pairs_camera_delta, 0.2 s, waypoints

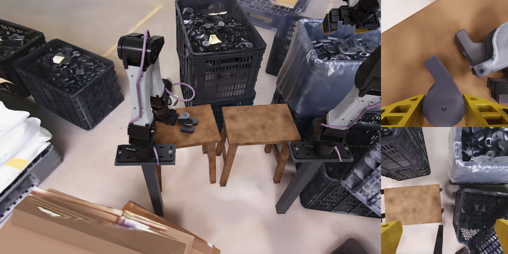R 507 -322 881, 2 17 98, 100 -2 -1, 94. L -100 -29 1165, 11 30 95, 95 25 -20, 36. Camera 1332, 0 -63 -78

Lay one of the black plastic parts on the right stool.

L: position x=-2 y=-20 z=-37 rotation rx=-2.0 ry=-0.5 rz=-0.4 grip=-6
